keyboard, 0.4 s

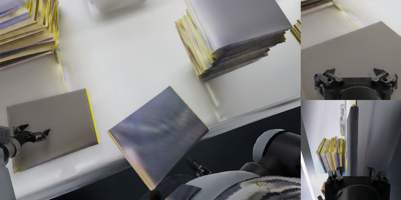R 168 1061 180, -70 9 71, 6 100 -7, 61. L -498 1023 321, 13 76 63, 98 0 -21, 102. Camera 1068, 0 91 40, 100 0 0

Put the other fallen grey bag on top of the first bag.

R> a24 f2 w21 x8
